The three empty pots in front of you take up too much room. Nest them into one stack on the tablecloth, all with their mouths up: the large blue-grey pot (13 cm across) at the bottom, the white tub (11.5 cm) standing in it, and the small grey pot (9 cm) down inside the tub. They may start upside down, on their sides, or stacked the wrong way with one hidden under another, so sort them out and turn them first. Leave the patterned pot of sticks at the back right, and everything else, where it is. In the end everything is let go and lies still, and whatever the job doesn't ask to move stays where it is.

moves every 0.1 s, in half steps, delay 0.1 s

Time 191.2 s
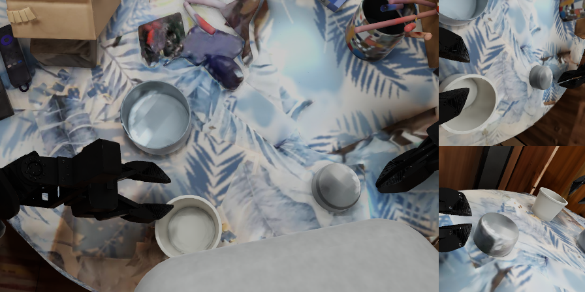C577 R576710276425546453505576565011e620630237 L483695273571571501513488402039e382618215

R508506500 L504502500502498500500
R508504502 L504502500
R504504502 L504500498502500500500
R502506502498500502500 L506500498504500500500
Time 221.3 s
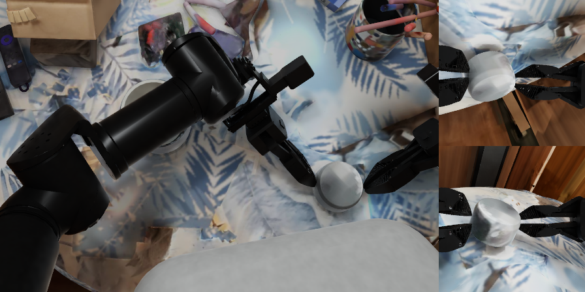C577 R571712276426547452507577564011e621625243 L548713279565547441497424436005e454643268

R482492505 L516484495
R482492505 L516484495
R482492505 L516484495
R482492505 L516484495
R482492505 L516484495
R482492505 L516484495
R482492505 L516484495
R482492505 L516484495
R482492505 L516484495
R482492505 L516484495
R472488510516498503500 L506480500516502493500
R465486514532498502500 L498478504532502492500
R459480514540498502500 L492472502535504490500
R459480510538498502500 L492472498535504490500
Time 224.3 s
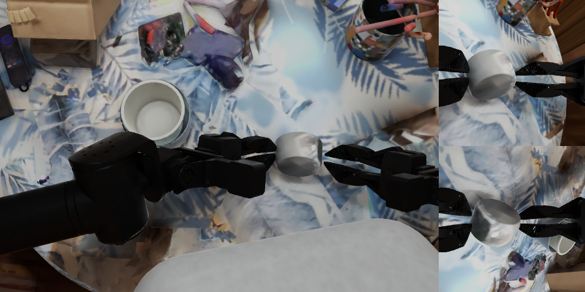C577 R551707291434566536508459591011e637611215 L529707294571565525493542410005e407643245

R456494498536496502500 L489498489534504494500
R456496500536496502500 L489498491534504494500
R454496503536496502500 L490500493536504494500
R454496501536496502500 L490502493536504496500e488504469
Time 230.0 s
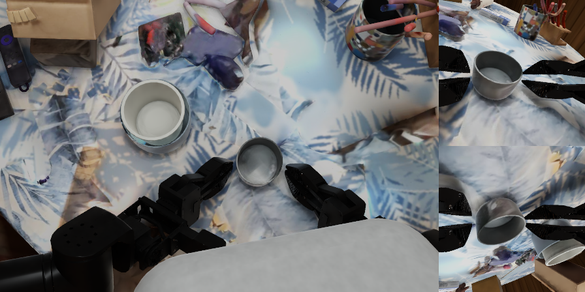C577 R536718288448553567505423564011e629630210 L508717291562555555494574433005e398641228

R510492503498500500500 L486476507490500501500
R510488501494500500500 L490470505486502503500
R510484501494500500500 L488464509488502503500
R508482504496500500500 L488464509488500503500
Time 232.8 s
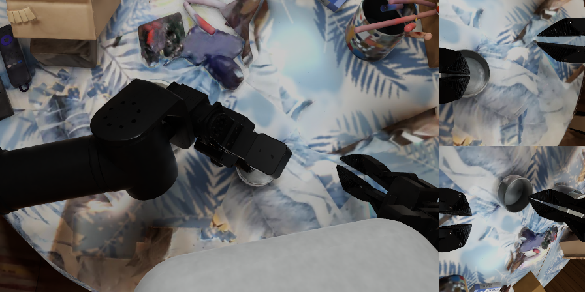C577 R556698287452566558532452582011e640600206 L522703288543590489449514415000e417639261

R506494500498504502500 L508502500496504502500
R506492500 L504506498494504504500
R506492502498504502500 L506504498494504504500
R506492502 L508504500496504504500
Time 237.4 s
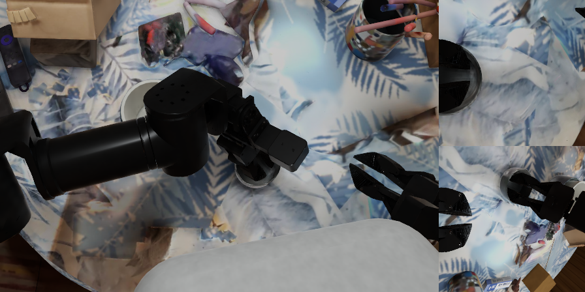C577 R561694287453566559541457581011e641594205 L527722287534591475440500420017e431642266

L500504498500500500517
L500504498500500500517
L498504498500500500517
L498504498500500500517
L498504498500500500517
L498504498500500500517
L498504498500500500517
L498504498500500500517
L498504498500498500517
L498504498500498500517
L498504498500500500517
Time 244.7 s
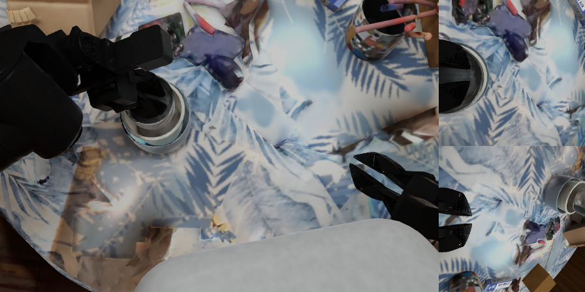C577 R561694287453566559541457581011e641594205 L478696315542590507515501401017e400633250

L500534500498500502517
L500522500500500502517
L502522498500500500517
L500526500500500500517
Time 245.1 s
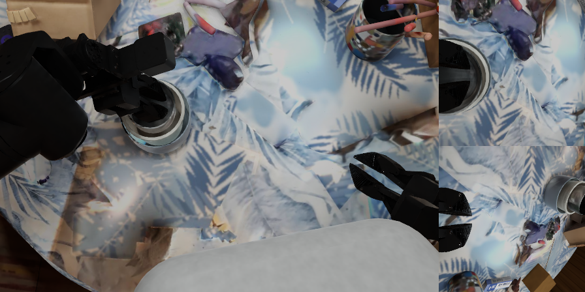C577 R561694287453566559541457581011e641594205 L478701315541591507515501401017e401634249

L498532500500500500517
L500532500500500500517
L500532498500500500517
L502530498500500500517
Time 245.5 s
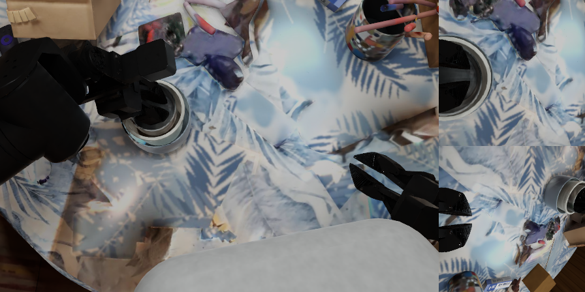C577 R561694287453566559541457581011e641594205 L478706315542591507515501401017e402636248

L500520498500500500517
L500518498500500500517
L500520500500500500517
L500522500498500500517
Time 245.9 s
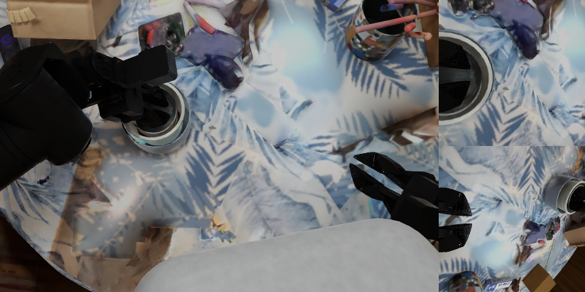C577 R561694287453566559541457581011e641594205 L478710315542591507515501401017e402637247

L502520498500500500517
L500518500500500500517
L500518498500500500517
L500516500500500500517
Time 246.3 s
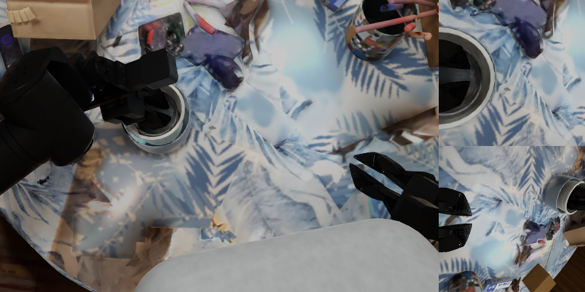C577 R561694287453566559541457581011e641594205 L478713315542591507515501401017e403638246

L502514498500500500517
L502512500500500500517
L502512500500500500517
L500508500500500500517
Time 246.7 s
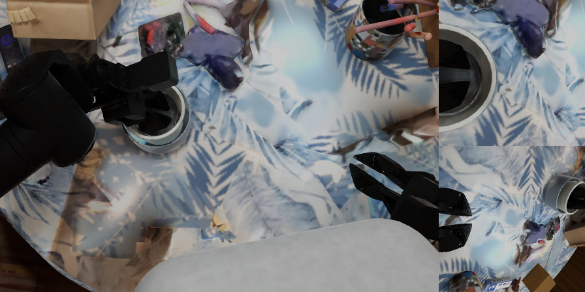C577 R561694287453566559541457581011e641594205 L478716315542591507515501401017e403639246

L500508498500500500517
L500510498500500500517
L500512500500500500517
L500512500500500500517
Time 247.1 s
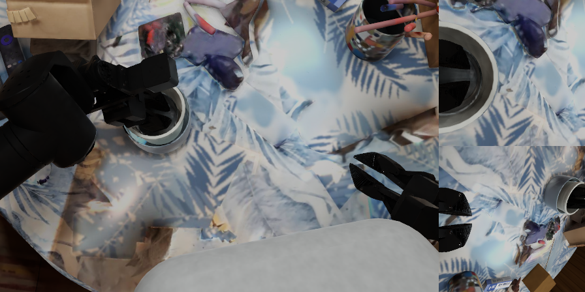C577 R561694287453566559541457581011e641594205 L478717315542590507515501401017e404639246

L502510500500500500517
L502510498500500500517
L502512500500500500517
L500512500500500502517
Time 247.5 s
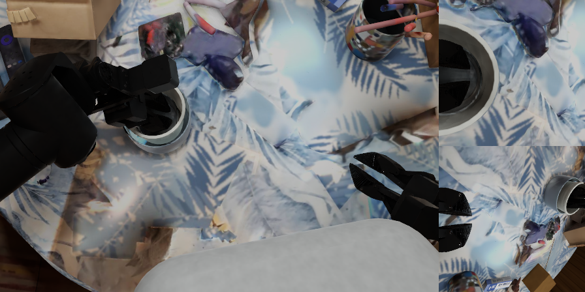C577 R561694287453566559541457581011e641594205 L478718315542590507515501401017e404640246

L500510500500500502517
L502506500500500500517
L500504502500500500517
L498504500500500500517
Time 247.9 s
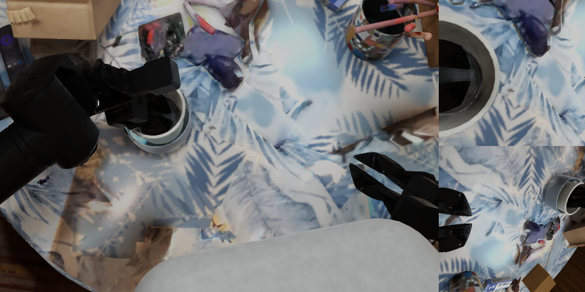C577 R561694287453566559541457581011e641594205 L479720315542591507515500401017e405640246

L498504500500500500517
L498502500500500500517
L498504500500500500517
L498504500500500500517
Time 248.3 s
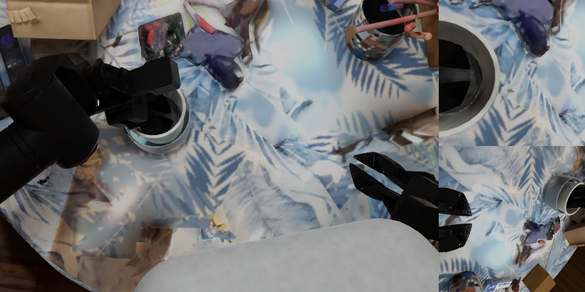C577 R561694287453566559541457581011e641594205 L479720315542590507515501401017e405640246

L498502500500500500517
L498502498500500500517
L498502498500500502517
L498502498500500502517
L498502498500500500517
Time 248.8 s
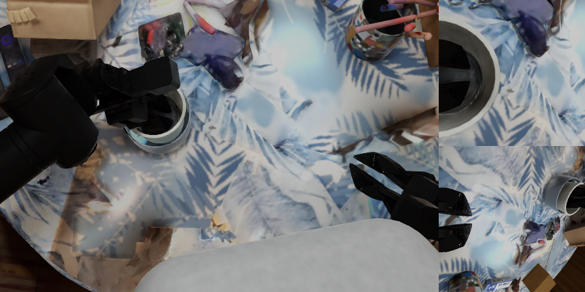C577 R561694287453566559541457581011e641594205 L479720315542590507515501401017e405640246

L498502500500500500517
L498502500500500500517
L498502500500500500517
L498502500500500500517
L498502500500500500496
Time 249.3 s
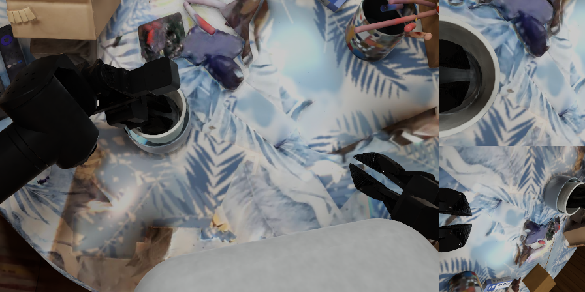C577 R561694287453566559541457581011e641594205 L479720315542590507514501401017e404640246

hold
hold
hold
hold
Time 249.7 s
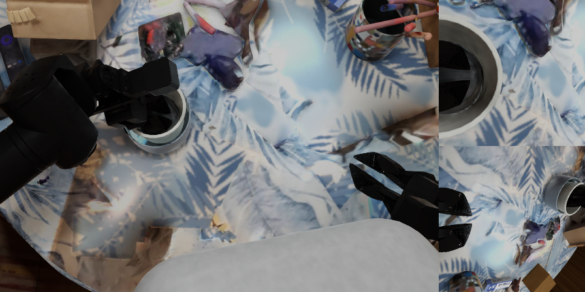C577 R561694287453566559541457581011e641594205 L478720315542591507515501401014e404640245

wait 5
L502486500
L502474498
L502468502
L500476504
L500476504
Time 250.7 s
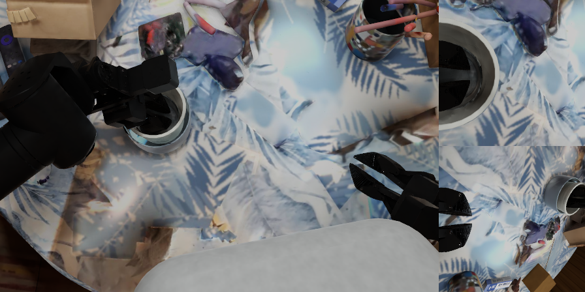C577 R561694287453566559541457581011e641594205 L478716314542590507514501401014e403639246

L500472502
L502466504
L500466506
L500470504
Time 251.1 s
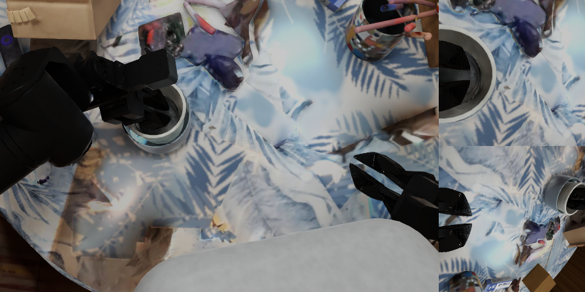C577 R561694287453566559541457581011e641594205 L478711314542590507514500401014e402638246

L500470504
L502468502
L500466504
L500466504
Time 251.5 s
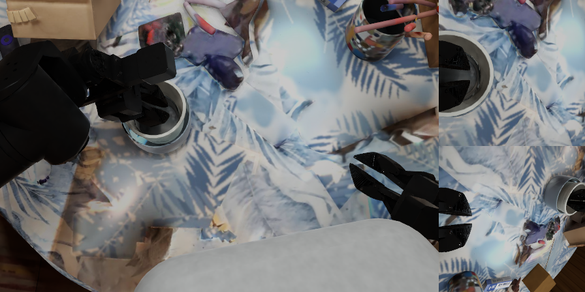C577 R561694287453566559541457581011e641594205 L478706314542590507514500401014e401636247

L500466504
L502466504
L500476504
L500476504
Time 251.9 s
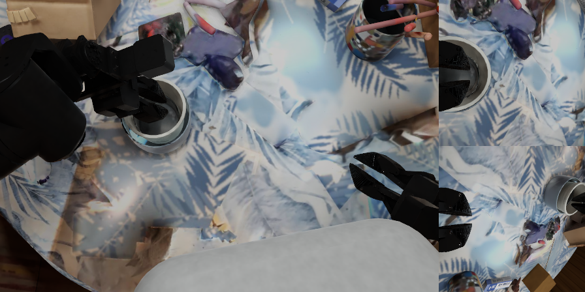C577 R561694287453566559541457581011e641594205 L478700314542590507514501401014e401634248

L500472502
L502466504
L500466504
L500466504
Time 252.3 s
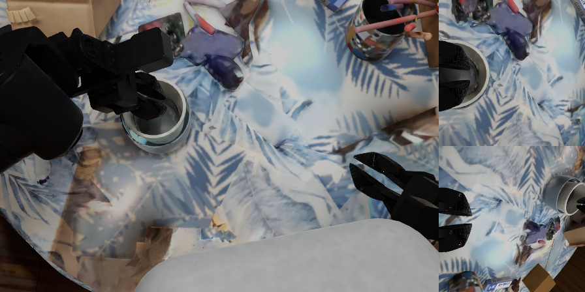C577 R561694287453566559541457581011e641594205 L478695314542590507514500401014e400633250

L500466504
L500474504
L500486504
L500496502
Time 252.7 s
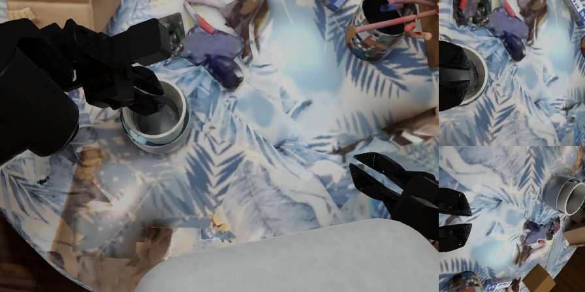C577 R561694287453566559541457581011e641594205 L478690314542590507514501401014e399631251

hold
hold
R500500500500500500509 L496492496500498500514
R500500500500500500509 L490486493500500500514
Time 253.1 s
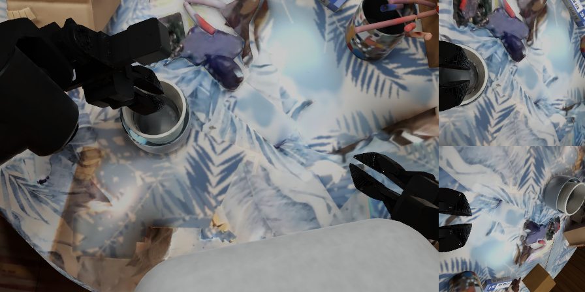C577 R561694287453566559541457581011e641594205 L478690314542590507515501401016e399631251

R500500500500500500521 L485486491500500500524
R500500500500500500517 L485488489500500500517
R500500500500500500512 L491492490500500500511
R500500500500500500520 L491494490498500502517
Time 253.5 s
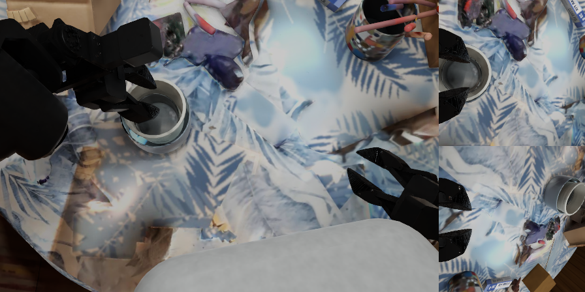C577 R561694287453566559541457581030e641594205 L476687313542590507515501401038e397629249

R500500500500500500517 L491494488498500500514
R500500500500500500512 L492492492500500500511
R500500500500500500519 L492492494500500500517
R500500500500500500516 L494494492500500500514
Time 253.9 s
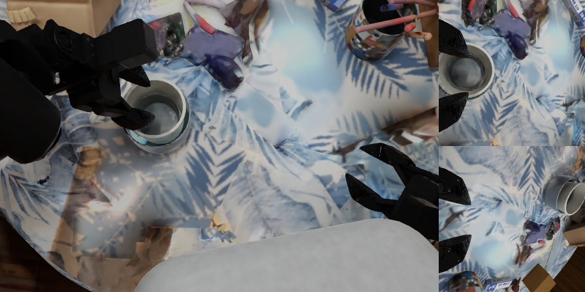C577 R561694287453566559541457581049e641594205 L474685311542591507515501401054e396628248

R500500500500500500512 L492494492500500500511
R500500500500500500505 L492496492
R500500500500500500517 L494496494500500500514
R500500500500500500516 L496496494500500500513
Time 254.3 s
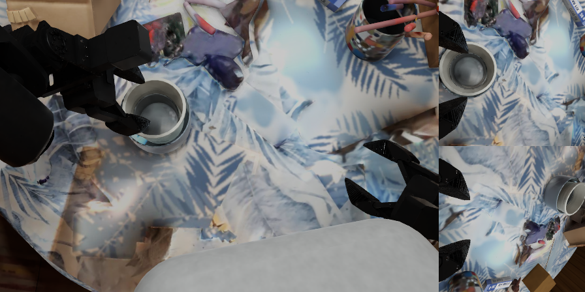C577 R561694287453566559541457581064e641594205 L473684310542591507515501401068e394627247

R500500500500500500512 L496496494500500500510
R500500500500500500505 L494496494
L494496494
L496498496
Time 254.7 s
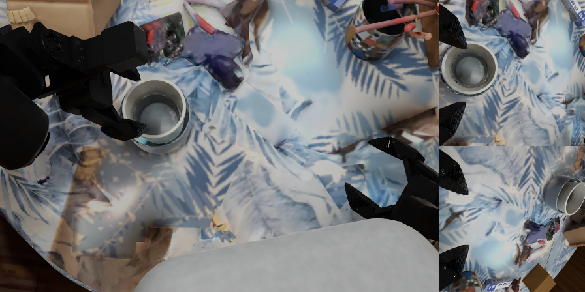C577 R561694287453566559541457581077e641594205 L472682309542590507515501401079e393626246

R500500500500500500515 L496498494500500500513
R500500500500500500515 L496498494498500500513
R500500500500500500512 L494496494500500500511
R500500500500500500506 L494496496500500500505
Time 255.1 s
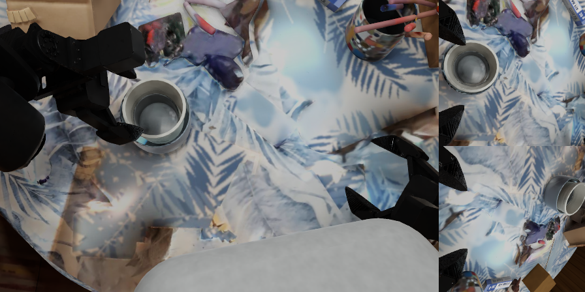C577 R561694287453566559541457581089e641594205 L471682308542590507515501401090e393625246

L494496496
L496498494
L498500496
hold
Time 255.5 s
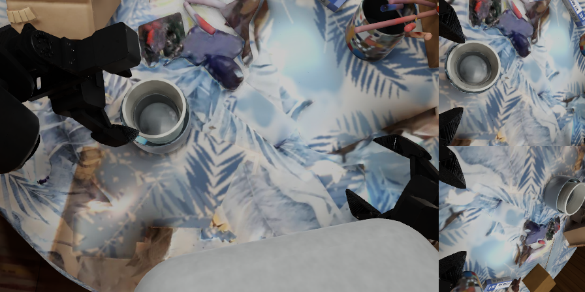C577 R561694287453566559541457581093e641594205 L470681308542591507515501401092e392625245

hold
hold
hold
hold
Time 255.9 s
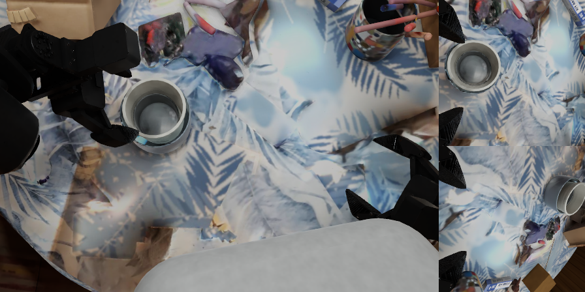C577 R561694287453566559541457581093e641594205 L470681308542590507515501401092e392625245

hold
hold
hold
hold
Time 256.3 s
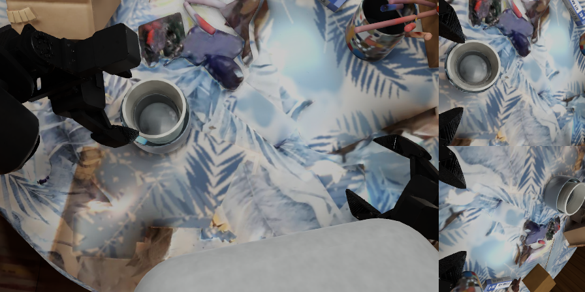C577 R561694287453566559541457581093e641594205 L470681308542590507515501401092e392625245

hold
hold
hold
hold
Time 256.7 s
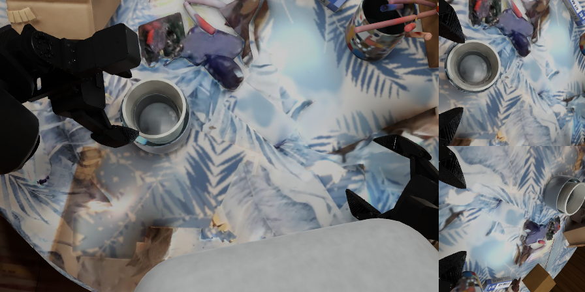C577 R561694287453566559541457581093e641594205 L470681308542590507515501401092e392625245

done
